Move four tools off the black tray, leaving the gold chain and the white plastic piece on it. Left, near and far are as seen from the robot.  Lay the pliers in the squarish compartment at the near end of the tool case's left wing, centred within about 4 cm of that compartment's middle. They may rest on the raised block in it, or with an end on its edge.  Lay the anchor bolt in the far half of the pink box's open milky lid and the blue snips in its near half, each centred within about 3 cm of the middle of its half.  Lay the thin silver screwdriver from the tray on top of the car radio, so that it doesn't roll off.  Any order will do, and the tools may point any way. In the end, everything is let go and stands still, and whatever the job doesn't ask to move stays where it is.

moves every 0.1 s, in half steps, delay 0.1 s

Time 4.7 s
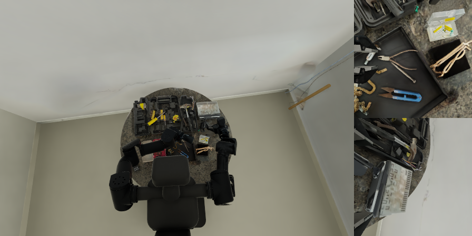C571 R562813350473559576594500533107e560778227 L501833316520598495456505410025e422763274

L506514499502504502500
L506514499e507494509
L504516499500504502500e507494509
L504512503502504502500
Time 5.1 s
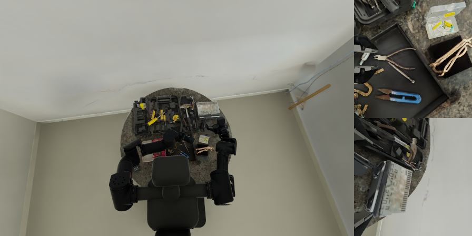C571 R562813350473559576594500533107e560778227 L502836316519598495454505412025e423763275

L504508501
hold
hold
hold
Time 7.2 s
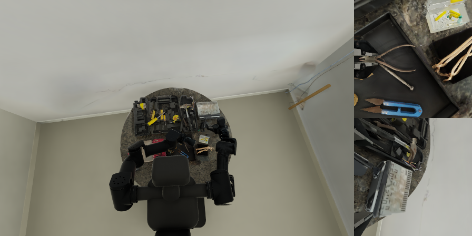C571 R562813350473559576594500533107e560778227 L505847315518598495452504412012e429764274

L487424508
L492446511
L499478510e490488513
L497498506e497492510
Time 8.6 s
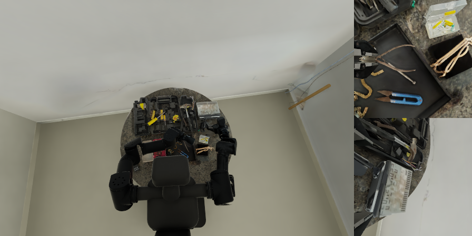C571 R562813350473559576594500533107e560778227 L502837316518598496453505412012e423762277

L435474521498494500490
L435474521500494500490
L435478520500494500490
L435480520500494500490
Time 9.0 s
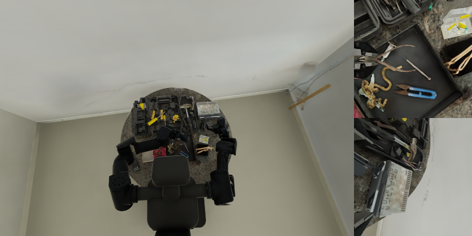C571 R562813350473559576594500533107e560778227 L490832320518598495456504410012e413760276

L433482521500494500490
L433482519500494500490
L433484519500494500490
L433486519500494500490
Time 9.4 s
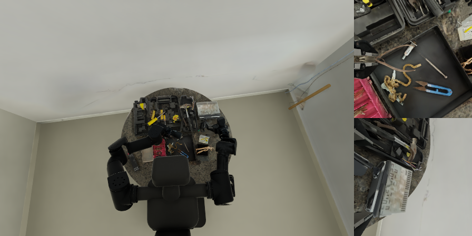C571 R562813350473559576594500533107e560778227 L476829323517598496460503408012e403757275

L433488521500494502490
L433488521498494502490
L433488521498494500490
L428490523500492500490
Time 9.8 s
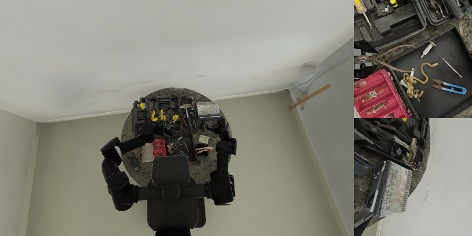C571 R562813350473559576594500533107e560778227 L463827327517598495464502407012e395754273

L429494521500492500490
L429496521500494500490
L429500521500494502490
L427500520500492502490
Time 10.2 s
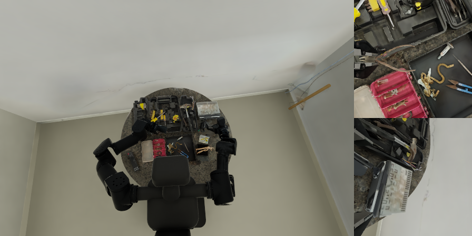C571 R562813350473559576594500533107e560778227 L450826331517598495468501405012e388750270

L429500521500492500490
L426500522500492500490
L429504521500494502490e482496485
L429506521500494502490e486496486
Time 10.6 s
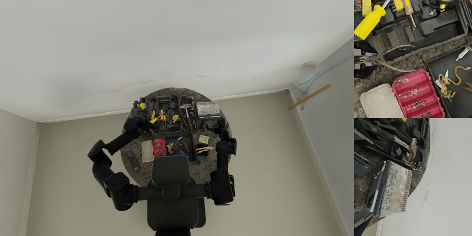C571 R562813350473559576594500533107e560778227 L436826335517598496472501404012e383747268

L429514517498492500490
L427518516498492500490
L429522517498492502490
L431524517498492502490
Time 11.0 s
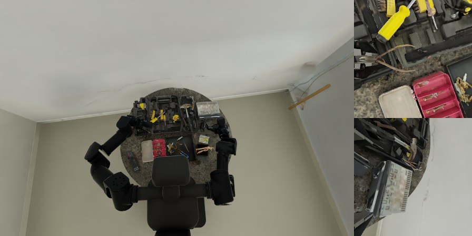C571 R562813350473559576594500533107e560778227 L422829339517598496476500403012e381746266

L458514513
L468518510
L470524510
L466526510500496500490
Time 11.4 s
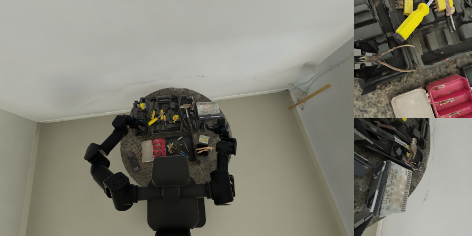C571 R562813350473559576594500533107e560778227 L414833341517598496478499402012e381746267

L481516506
L492516503
L496520501
L496520501
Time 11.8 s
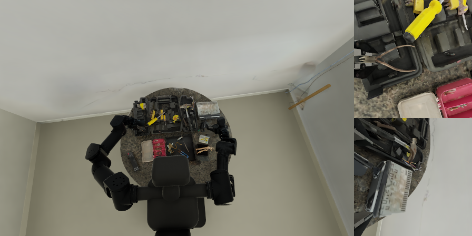C571 R562813350473559576594500533107e560778227 L410837342517598496480500402012e382747268

L496518501
L496516501
L496514501
L496514501
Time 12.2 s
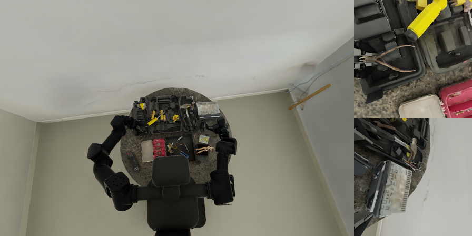C571 R562813350473559576594500533107e560778227 L409841342517598496480499402012e384748269

L496514501
L498508500500500500514
L498502500500500500512
L498502500500500500510
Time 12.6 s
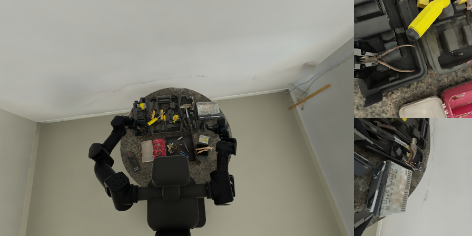C571 R562813350473559576594500533107e560778227 L409842343518598496480500402016e385748269

hold
hold
hold
hold
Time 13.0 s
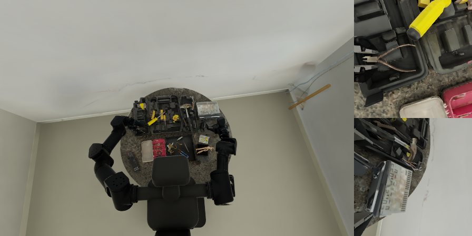C571 R562813350473559576594500533107e560778227 L408843343518598496480500402022e385748269

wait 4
L508472497
L517446494
L536440491500496500500
L548450486500492500500
L563462480500490498500
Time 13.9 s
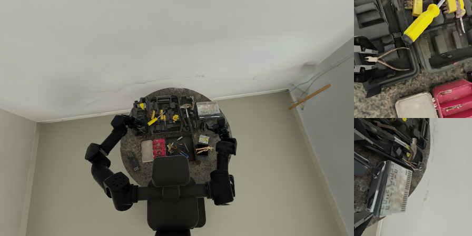C571 R562813350473559576594500533107e560778227 L413834342517599496483499401022e382746267

L563468478501488496500
L568476477499488496500
L568480477498488498500
L574486478500488498500
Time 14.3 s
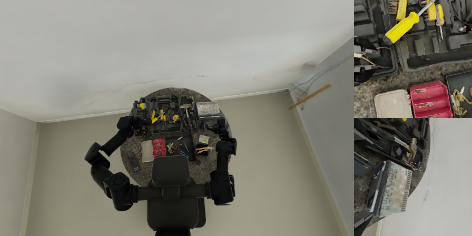C571 R562813350473559576594500533107e560778227 L424827338518598498493500400022e381748265

L576488478500488498500
L576492478498488498500
L576492476499488496500
L576496474499488496500e538534501
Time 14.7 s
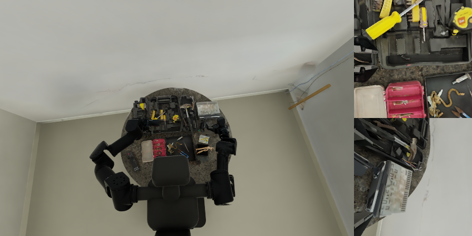C571 R562813350473559576594500533107e560778227 L438825335519598500503500400022e386752266

L574498476500488498500e542534502
L578502474498488498500
L576502476498488498500
L576504476500488498500
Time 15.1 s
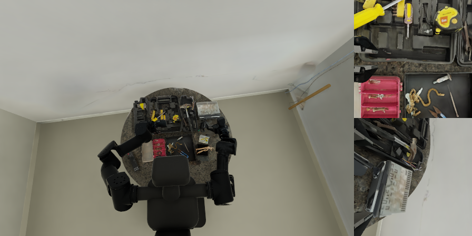C571 R562813350473559576594500533107e560778227 L452825331519598502513500401022e395757268

L574504476500488498500
L576508474499488496500
L574510476499488496500
L572514475498488498500
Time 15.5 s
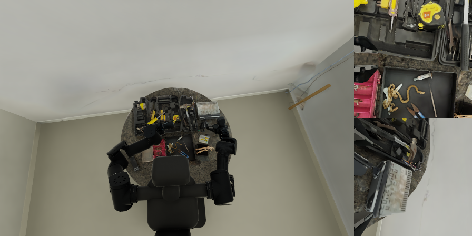C571 R562813350473559576594500533107e560778227 L466825328521598505523500403022e405762269

L570516475498488500500
L570518475498488498500
L568520475498486498500e571528479
L541514483498492500500e547520482
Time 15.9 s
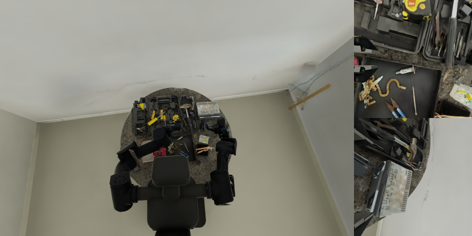C571 R562813350473559576594500533107e560778227 L480828324521598508532501405022e417767269

L537518481496494497500
L534520486500490500500
L541520481498490498500
L526514487
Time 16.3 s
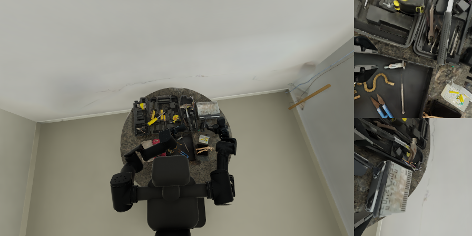C571 R562813350473559576594500533107e560778227 L488831322521597509537501407022e427770265

L513516492
L511518493500498500500
L513518492
L511516493498496500500
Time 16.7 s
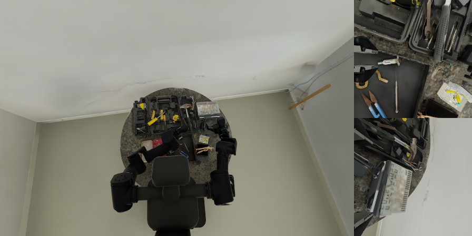C571 R562813350473559576594500533107e560778227 L491834320521597509539500408022e431771263

L509514495
L509514495
L509514495
L507512493
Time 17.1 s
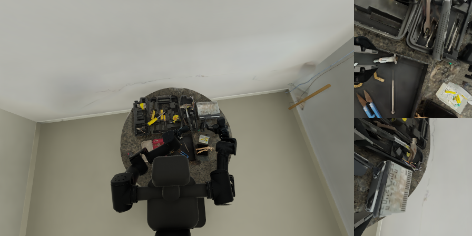C571 R562813350473559576594500533107e560778227 L493836320521597509540500409022e434772262

L505508495
L501504496e507504491
hold
L501504494
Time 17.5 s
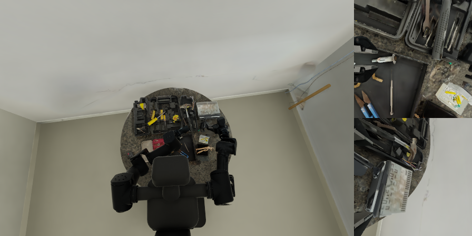C571 R562813350473559576594500533107e560778227 L494837320521597510541500409022e435772261

L501502496
hold
hold
hold
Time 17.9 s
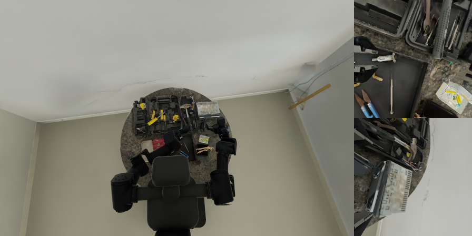C571 R562813350473559576594500533107e560778227 L494838319521597509541500409022e435773260

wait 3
L506524503500496500500
L509546505
L510552499
L505540505
L503522508
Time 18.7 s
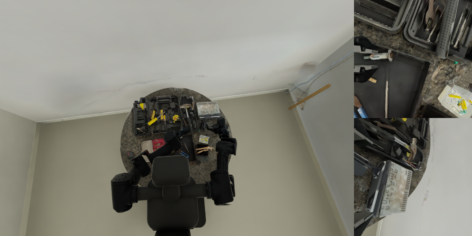C571 R562813350473559576594500533107e560778227 L496846319521597509542499409022e438773260

L501514508
L501508504
L501502506
L500500502500500500478
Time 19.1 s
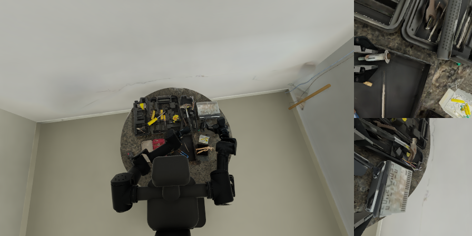C571 R562813350473559576594500533107e560778227 L496849320521597509542499409022e438772262

L500500502500500500478
L498500502502500500487
L498500502502500500489
L498500502500500500489
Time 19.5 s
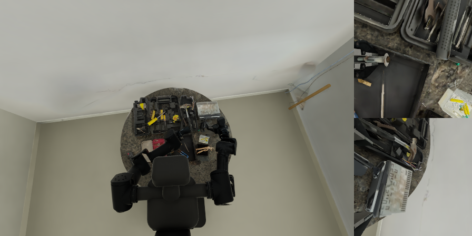C571 R562813350473559576594500533107e560778227 L496848320521597509542499409012e437772262

L500500502500500500489
L496488499
L494476499
L490446499
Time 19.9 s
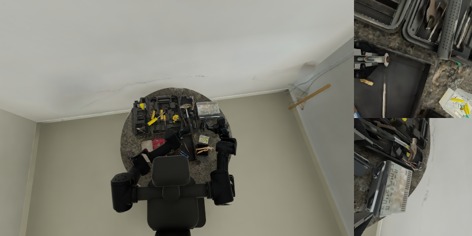C571 R562813350473559576594500533107e560778227 L496847320521597509543499410012e436772262

L488424498
L494446503
L501478506
hold
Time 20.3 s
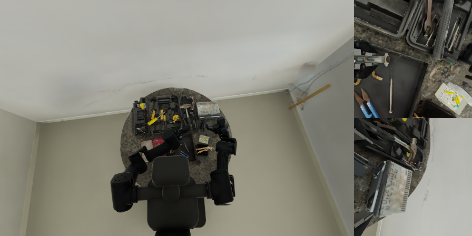C571 R562813350473559576594500533107e560778227 L494838319521597509543499410012e432771264

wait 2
L474486497500504500490
L449472491500508500490
L431472491502510500490
L433474489502512498490
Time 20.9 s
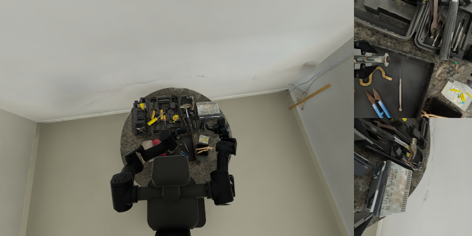C571 R562813350473559576594500533107e560778227 L487834318522597508539499408012e424770265

L431478487502512498490
L431480489502512498490
L431484487502510498490
L429486486500510500490
